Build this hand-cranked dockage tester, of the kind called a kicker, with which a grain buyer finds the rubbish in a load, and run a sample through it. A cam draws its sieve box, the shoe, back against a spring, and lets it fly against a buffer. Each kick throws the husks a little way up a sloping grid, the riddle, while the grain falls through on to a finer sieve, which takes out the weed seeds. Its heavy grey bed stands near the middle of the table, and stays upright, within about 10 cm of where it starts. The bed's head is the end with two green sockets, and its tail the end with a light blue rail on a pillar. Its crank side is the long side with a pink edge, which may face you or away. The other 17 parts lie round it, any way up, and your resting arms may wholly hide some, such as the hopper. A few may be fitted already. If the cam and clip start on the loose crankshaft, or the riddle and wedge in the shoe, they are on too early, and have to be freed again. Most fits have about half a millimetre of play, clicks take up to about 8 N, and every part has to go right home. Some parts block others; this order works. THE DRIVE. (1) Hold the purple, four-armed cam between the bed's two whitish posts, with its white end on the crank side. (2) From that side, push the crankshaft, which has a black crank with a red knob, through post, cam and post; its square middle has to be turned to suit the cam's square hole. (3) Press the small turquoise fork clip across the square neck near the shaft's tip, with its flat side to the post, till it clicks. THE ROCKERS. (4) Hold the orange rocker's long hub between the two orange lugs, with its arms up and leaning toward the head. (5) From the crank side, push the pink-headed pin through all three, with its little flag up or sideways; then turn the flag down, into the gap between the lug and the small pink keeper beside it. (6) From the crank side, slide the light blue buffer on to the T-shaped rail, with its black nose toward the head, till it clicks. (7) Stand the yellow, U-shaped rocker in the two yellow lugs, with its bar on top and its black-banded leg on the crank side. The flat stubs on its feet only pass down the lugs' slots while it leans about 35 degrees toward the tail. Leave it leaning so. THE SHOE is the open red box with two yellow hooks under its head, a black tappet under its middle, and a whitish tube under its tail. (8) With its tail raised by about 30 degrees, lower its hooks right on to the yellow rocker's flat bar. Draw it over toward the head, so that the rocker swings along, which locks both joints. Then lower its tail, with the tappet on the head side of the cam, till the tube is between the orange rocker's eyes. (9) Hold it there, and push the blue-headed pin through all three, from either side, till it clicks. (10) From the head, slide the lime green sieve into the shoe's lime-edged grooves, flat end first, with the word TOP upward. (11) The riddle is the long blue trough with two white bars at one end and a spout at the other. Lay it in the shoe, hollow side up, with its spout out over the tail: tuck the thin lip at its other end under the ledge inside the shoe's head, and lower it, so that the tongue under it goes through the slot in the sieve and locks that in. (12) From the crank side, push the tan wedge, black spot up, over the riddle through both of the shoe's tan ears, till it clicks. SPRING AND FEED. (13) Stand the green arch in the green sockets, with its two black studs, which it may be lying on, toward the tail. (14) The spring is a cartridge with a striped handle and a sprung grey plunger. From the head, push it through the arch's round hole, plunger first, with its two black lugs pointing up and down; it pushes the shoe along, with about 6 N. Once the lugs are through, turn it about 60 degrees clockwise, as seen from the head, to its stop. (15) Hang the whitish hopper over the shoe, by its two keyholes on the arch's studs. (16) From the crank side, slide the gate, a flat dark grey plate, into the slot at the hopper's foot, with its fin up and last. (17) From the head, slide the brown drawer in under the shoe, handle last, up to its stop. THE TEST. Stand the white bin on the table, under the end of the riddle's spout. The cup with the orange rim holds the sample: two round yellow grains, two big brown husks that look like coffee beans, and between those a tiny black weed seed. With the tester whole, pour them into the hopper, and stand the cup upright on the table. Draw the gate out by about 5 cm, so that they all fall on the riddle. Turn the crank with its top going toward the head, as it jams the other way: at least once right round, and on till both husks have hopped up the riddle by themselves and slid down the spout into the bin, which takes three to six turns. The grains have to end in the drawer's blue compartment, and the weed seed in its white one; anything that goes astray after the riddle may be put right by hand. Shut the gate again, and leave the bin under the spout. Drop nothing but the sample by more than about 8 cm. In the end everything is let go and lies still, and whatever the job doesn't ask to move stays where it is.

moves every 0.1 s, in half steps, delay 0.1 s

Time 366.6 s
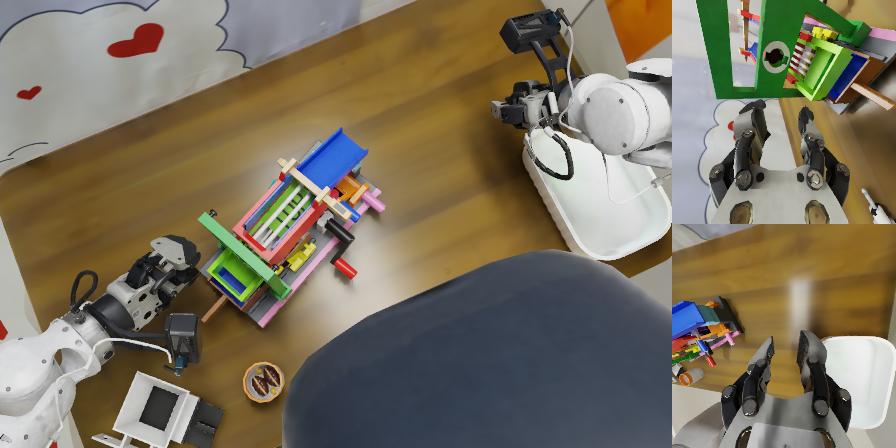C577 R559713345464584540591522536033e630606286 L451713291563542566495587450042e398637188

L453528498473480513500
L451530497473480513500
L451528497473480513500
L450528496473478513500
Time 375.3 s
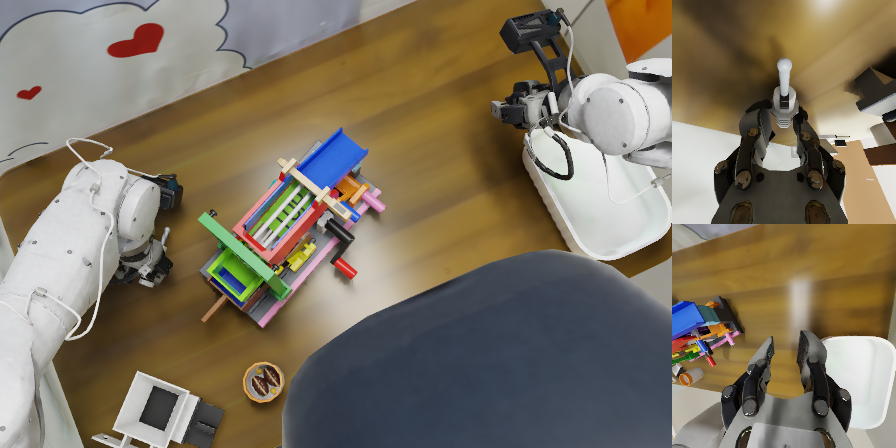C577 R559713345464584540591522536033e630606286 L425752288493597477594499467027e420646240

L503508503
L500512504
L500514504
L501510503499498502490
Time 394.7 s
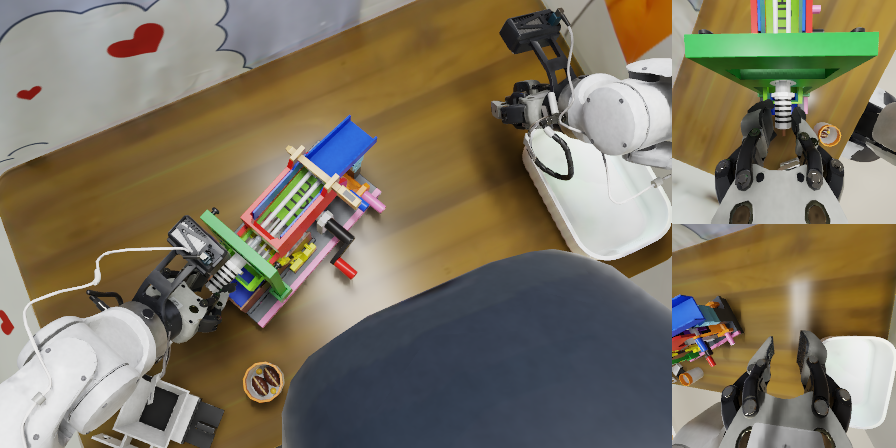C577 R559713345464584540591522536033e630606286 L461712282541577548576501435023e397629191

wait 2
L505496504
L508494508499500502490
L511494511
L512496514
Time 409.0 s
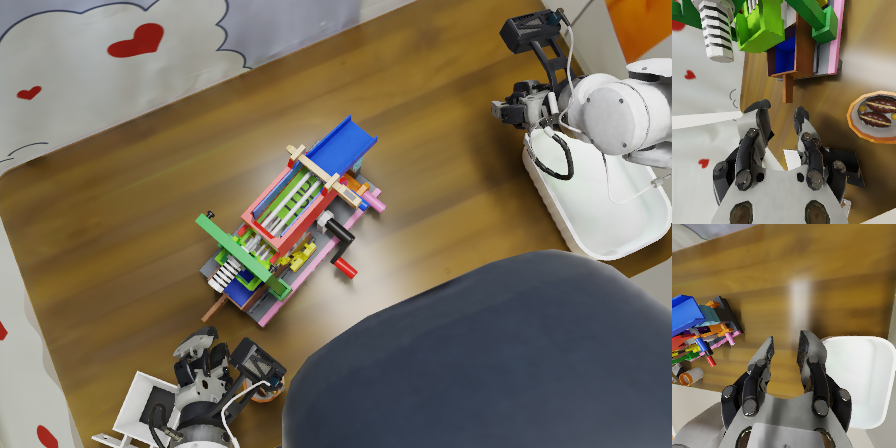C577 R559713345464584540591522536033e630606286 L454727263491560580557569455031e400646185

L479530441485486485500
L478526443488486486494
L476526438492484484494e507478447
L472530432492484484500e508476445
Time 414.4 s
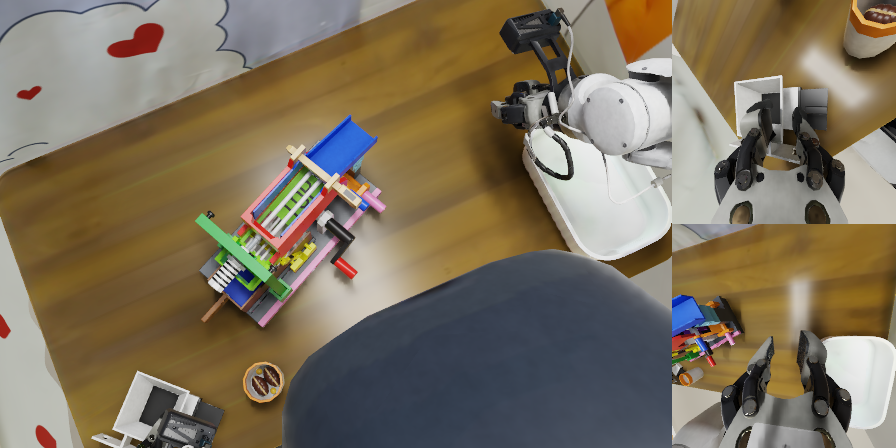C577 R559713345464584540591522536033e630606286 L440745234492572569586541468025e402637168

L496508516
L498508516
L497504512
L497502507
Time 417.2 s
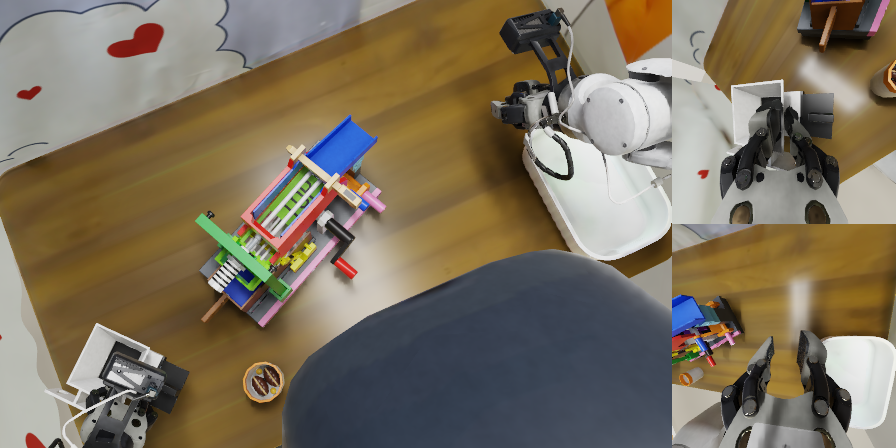C577 R559713345464584540591522536033e630606286 L429727252499571570586537464003e405624159

L465418585507506499498
L475418585506506500498
L486416585506508500498
L507416583504510500498
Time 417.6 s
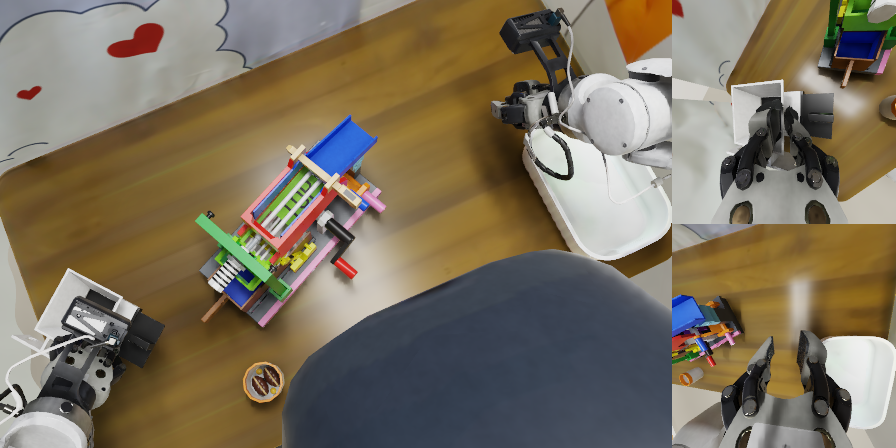C577 R559713345464584540591522536033e630606286 L424709270505569573584536460003e405623159

L517416583504508500498
L539422579504510500498
L552426574504510502498
L559442557502508501498
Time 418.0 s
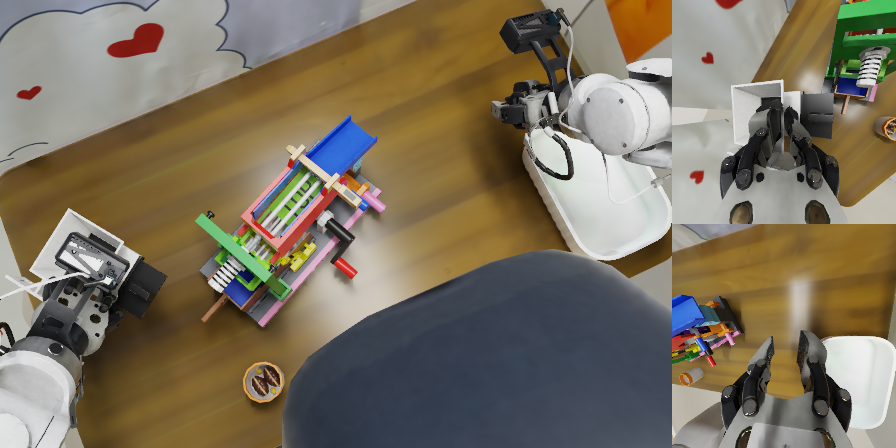C577 R559713345464584540591522536033e630606286 L429693286510568573582536455003e401626168

L560454544502508501498
L558464537501508503498
L538476524
L542482518
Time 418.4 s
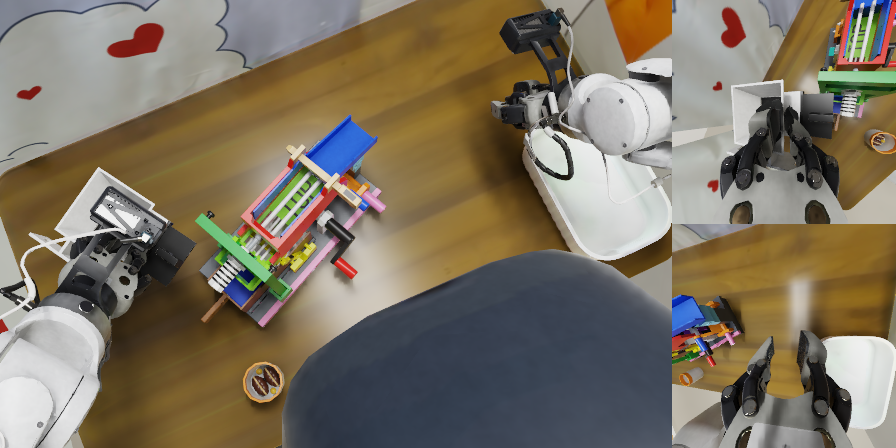C577 R559713345464584540591522536033e630606286 L440685295512567573579538452003e398628179

L554484520497504501498
L574476526499508502498
L544482518
L548490514500506500498
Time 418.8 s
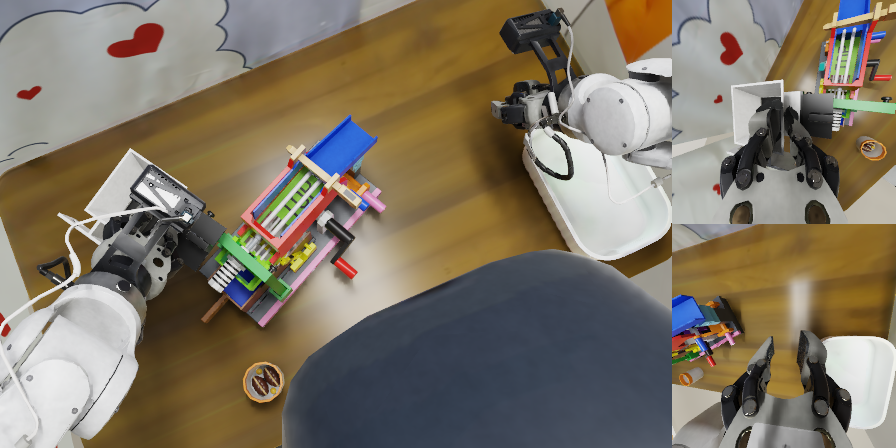C577 R559713345464584540591522536033e630606286 L450681299513568572577539450003e397630189

L558494516
L575490518499506502498
L550494510
L550498510499506502498
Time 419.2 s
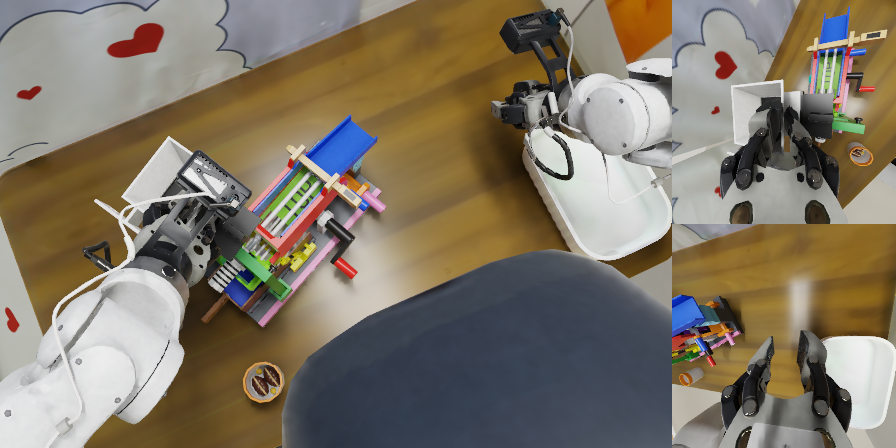C577 R559713345464584540591522536033e630606286 L460680301513569571576539448003e398631199

L558504511
L575504512499506502498
L547506507
L545514506497506501498
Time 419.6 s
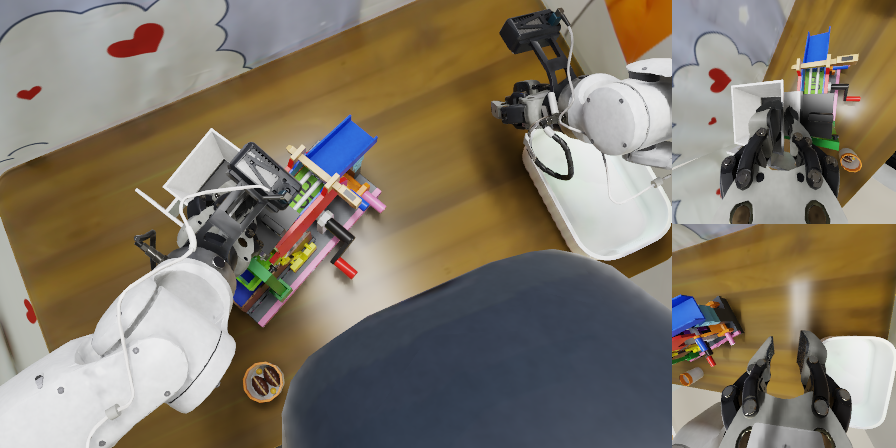C577 R559713345464584540591522536033e630606286 L473680304515569571573540445003e401633213

L553522507
L566524503497506501498
L543520501497504501498
L528526501497502501498
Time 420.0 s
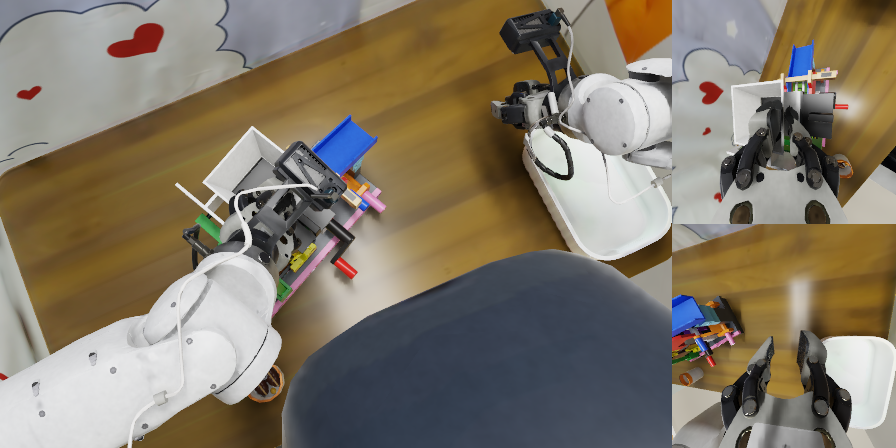C577 R559713345464584540591522536033e630606286 L484683305517570570571541443003e405635222

L522534500
L523536497497502501498
L519530497
L516522498497502501498
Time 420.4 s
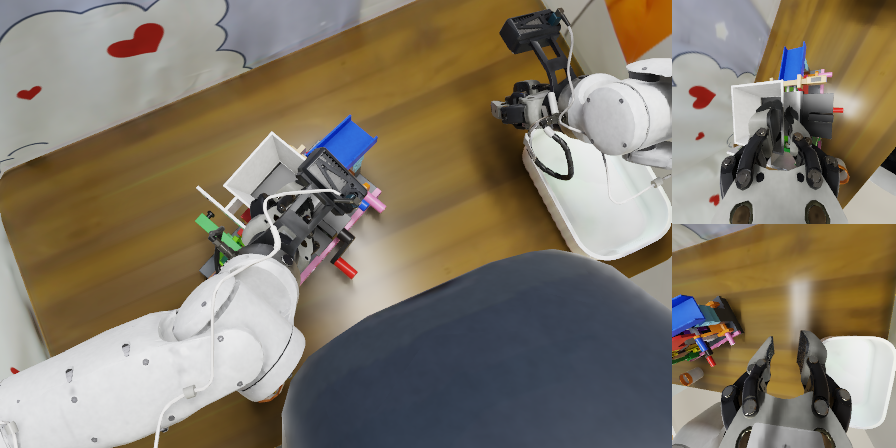C577 R559713345464584540591522536033e630606286 L488688305517570569570541442003e407637227

L508520497
L501520498
L499520497
L499520497
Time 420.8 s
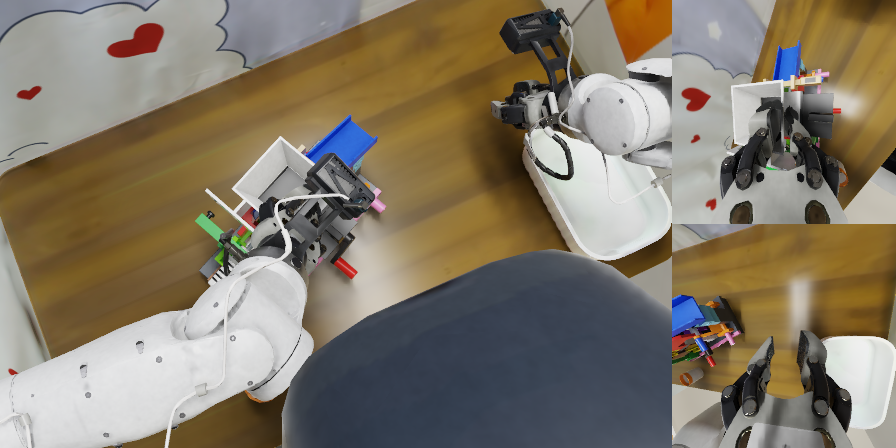C577 R559713345464584540591522536033e630606286 L490691304517570569570541441003e408638228

L501520498
L501518498
L500510500
L500506500
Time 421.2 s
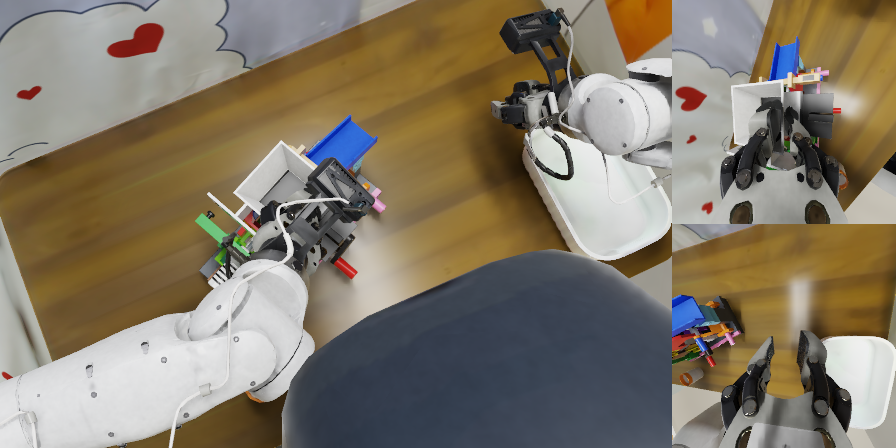C577 R559713345464584540591522536033e630606286 L490693304517571569570541441003e409639228

L500504500
hold
L500504500
hold
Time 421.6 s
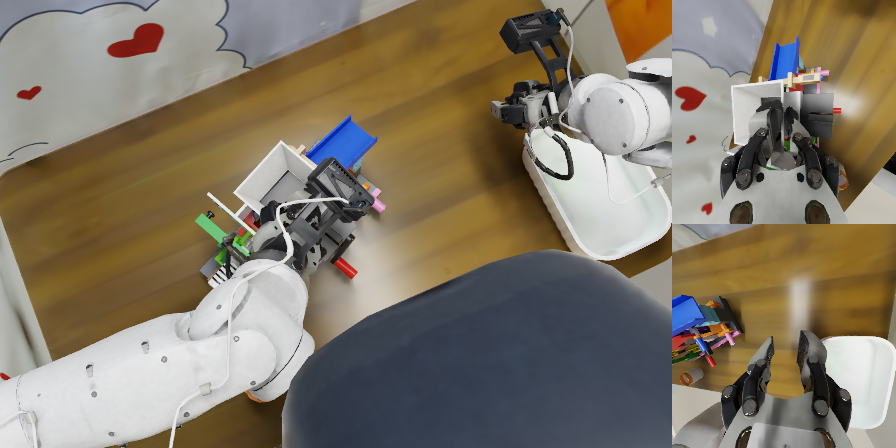C577 R559713345464584540591522536033e630606286 L490694304517571569570541441003e409640228

hold
hold
hold
hold
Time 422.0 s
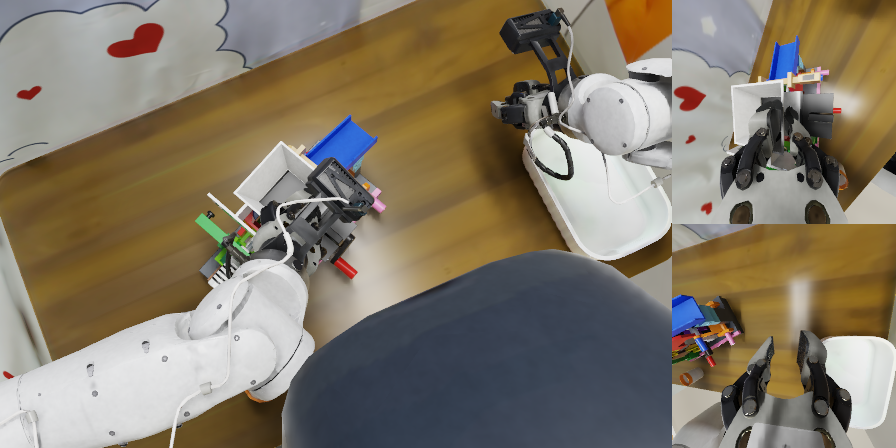C577 R559713345464584540591522536033e630606286 L490694304517571569570541441003e409640228

hold
hold
hold
hold
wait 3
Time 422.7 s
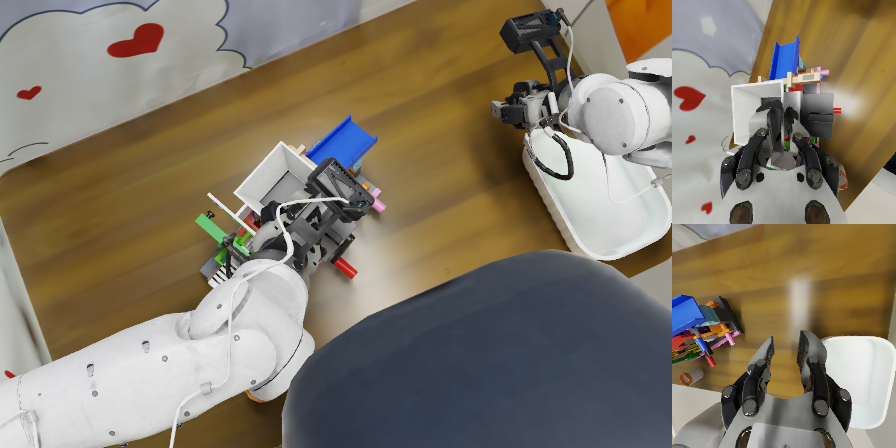C577 R559713345464584540591522536033e630606286 L490694304517571569570541441003e409640228

hold
hold
hold
hold
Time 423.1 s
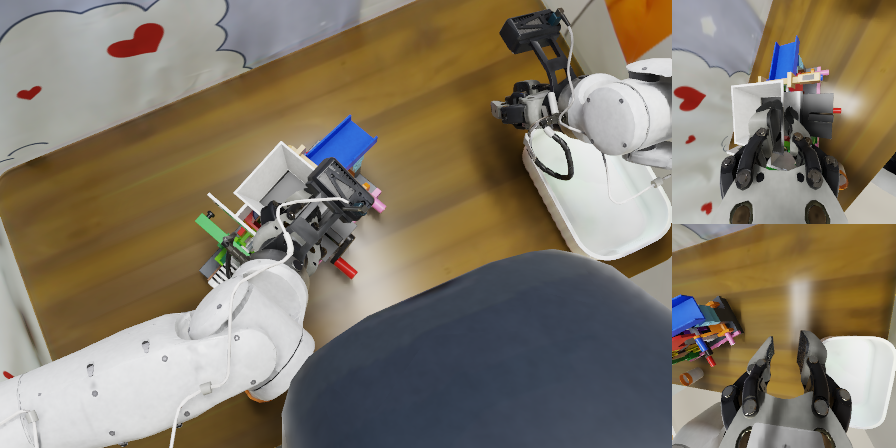C577 R559713345464584540591522536033e630606286 L490694304517571569570541441003e409640228

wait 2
L496504500
L494508500498502499498
L489508495
L486502492
L492500492
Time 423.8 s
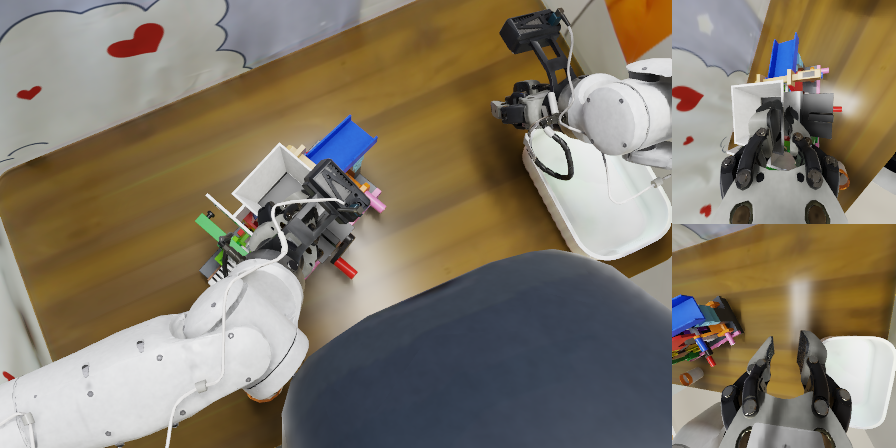C577 R559713345464584540591522536033e630606286 L489695304518571568569540440003e408640227

L493500491
L492500488
L493498491
L493500491
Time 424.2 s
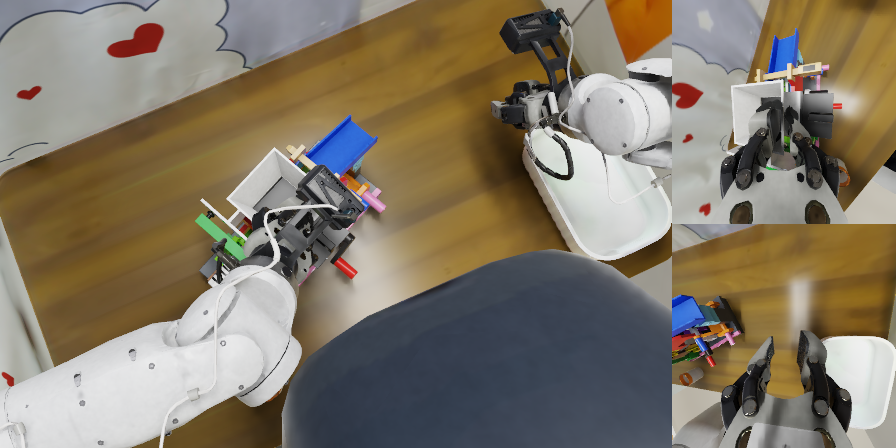C577 R559713345464584540591522536033e630606286 L488695302518571568569540440003e407640224

L500500500
L500500500500500500498
hold
hold
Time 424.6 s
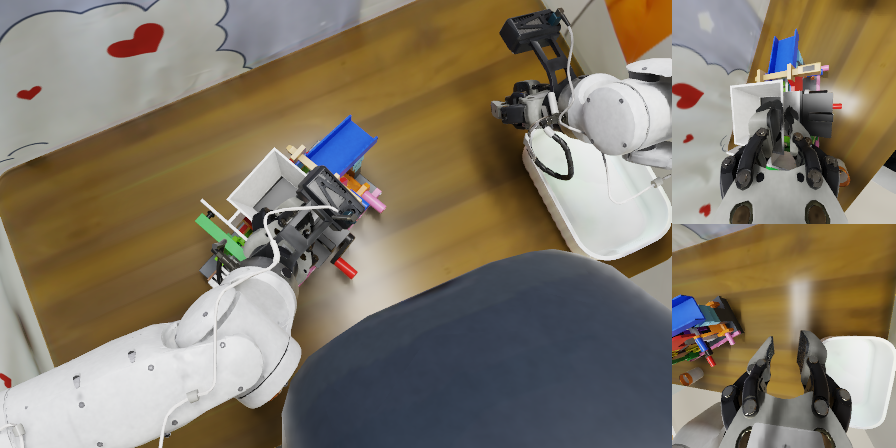C577 R559713345464584540591522536033e630606286 L488695302518571568569540440003e406640224

hold
hold
hold
hold
hold
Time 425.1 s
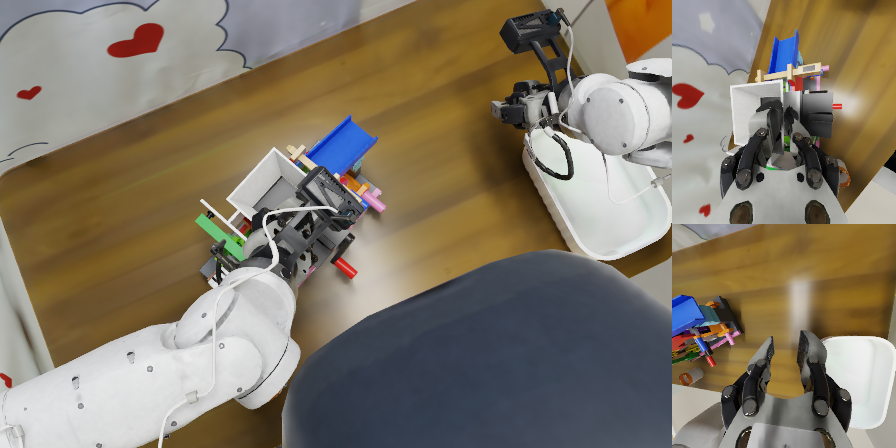C577 R559713345464584540591522536033e630606286 L488695302519571568569540440003e406640224

hold
hold
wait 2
L501500503497500501498
L502498505495500502498
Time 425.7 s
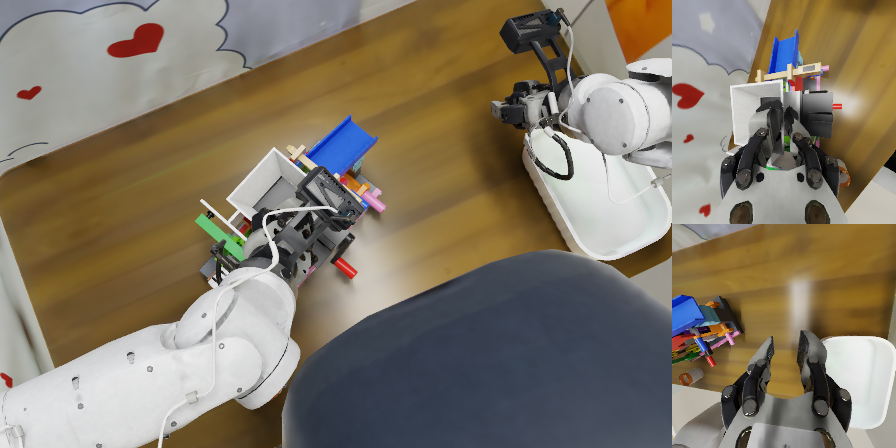C577 R559713345464584540591522536033e630606286 L488695302519571568569540440003e406640224

L501498503
L501496503
L497496501
L494496498
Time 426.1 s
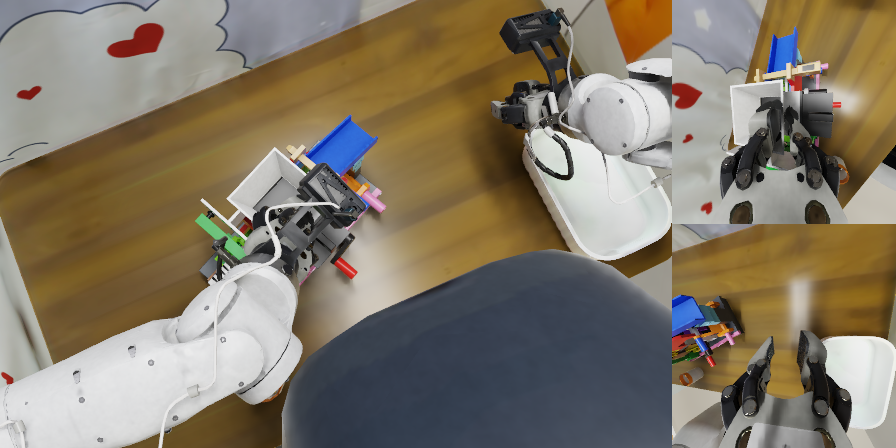C577 R559713345464584540591522536033e630606286 L488695302518572567569539439003e407639225

L493496495
L492500492
L500500500
L500500500500500500498
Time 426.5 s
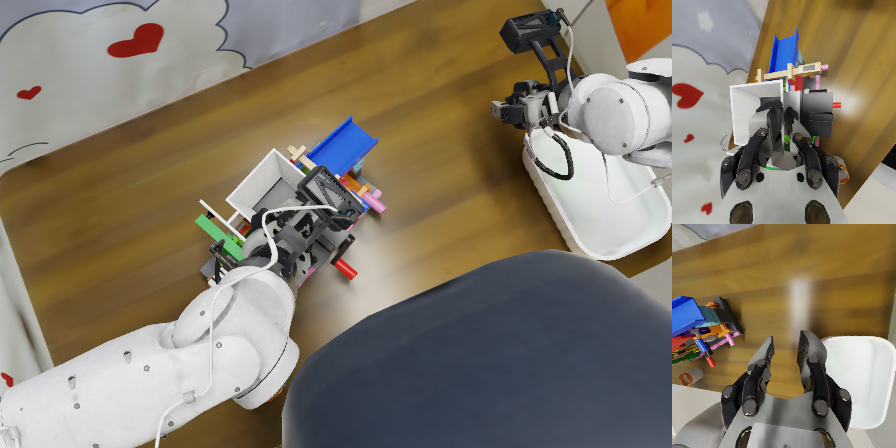C577 R559713345464584540591522536033e630606286 L488694301519572567569539439003e406639224

hold
hold
hold
hold
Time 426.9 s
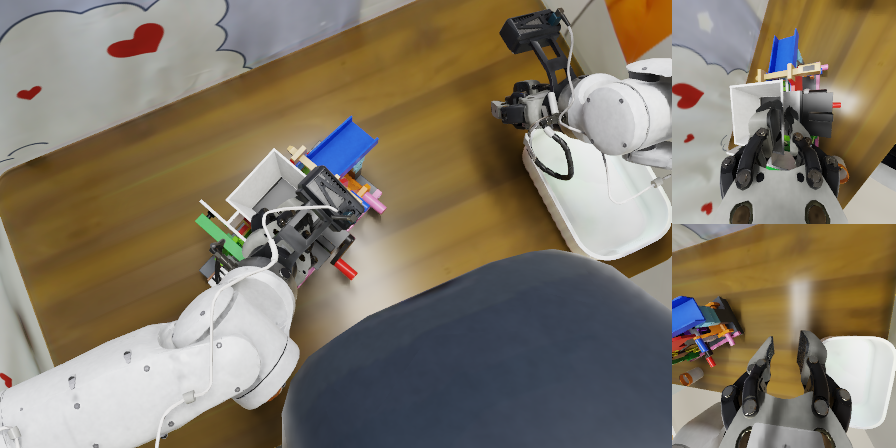C577 R559713345464584540591522536033e630606286 L488694301519572567569539439003e406639224

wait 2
L499502502
L499504502
L498504499
L496504498
L495504496
L492504492
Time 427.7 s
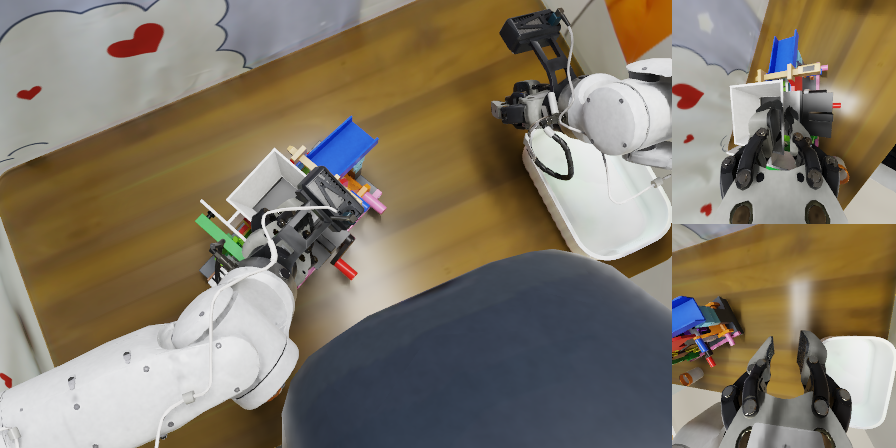C577 R559713345464584540591522536033e630606286 L488694301519571568569539439003e406639224

L500500500
L500500500500500500498
hold
hold
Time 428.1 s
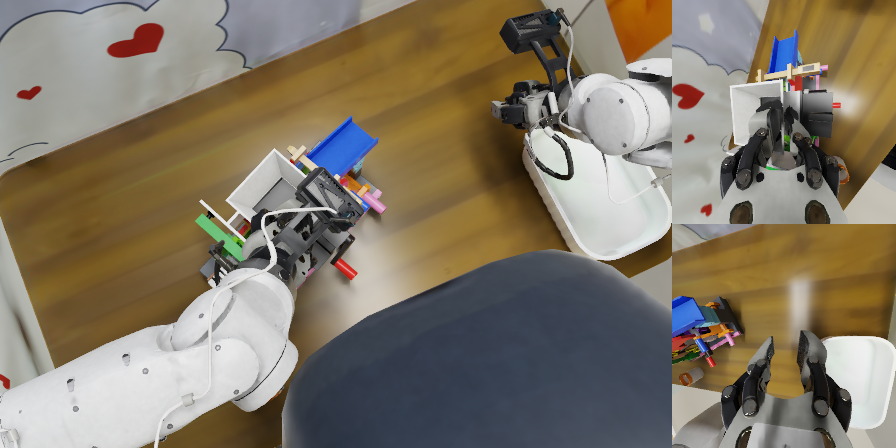C577 R559713345464584540591522536033e630606286 L488693301519571568569539439003e406639223

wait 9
L501502503
L504502506
L501506507496500500498
L500508506495498502498
